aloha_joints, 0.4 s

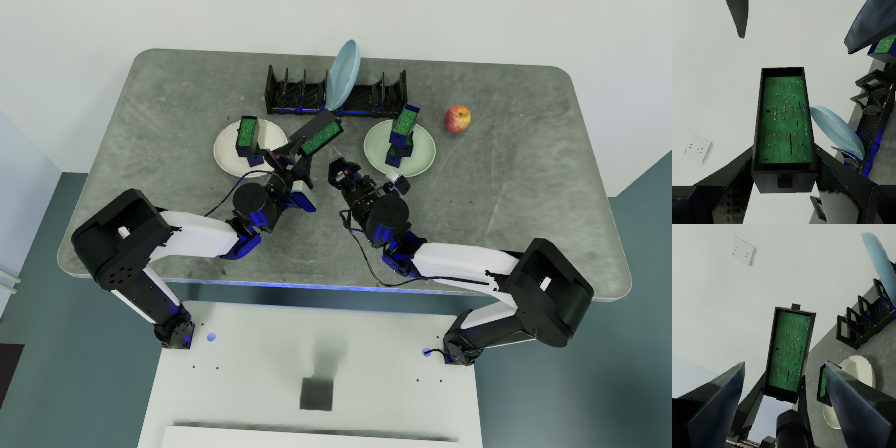R joints 54 78 32 52 24 60, 307 -22 259, 88 47 6, 26 -37 -89, 60. L joints -45 91 30 71 -21 73, 348 52 239, 91 -39 14, -3 -40 -92, 40. Camera -187 -29 920, 47 1 -89, 5 -100 2
[-0.790, 1.582, 0.530, 1.233, -0.375, 1.268, 0.46, 0.938, 1.365, 0.552, 0.907, 0.427, 1.052, 0.68]

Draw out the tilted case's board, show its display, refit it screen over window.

[-0.767, 1.657, 0.520, 1.470, -0.245, 1.506, 0.00, 0.909, 1.393, 0.568, 0.948, 0.351, 1.153, 0.68]
